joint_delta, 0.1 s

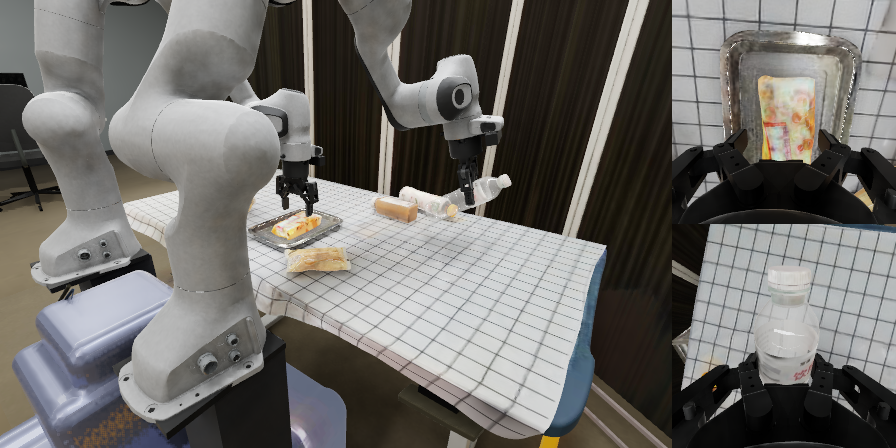R joints 9 25 -24 -113 -3 147 26, 635 -432 141, 13 -23 -96, -98 -18 -9, 52. L joints -28 15 -3 -138 2 152 -80, 422 -4 58, -1 1 -100, 4 -100 -1, 85. Camera -227 -675 411, 72 58 -39, 63 -78 0

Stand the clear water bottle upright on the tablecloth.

R651434390378296573693486 L540428496473451437553499
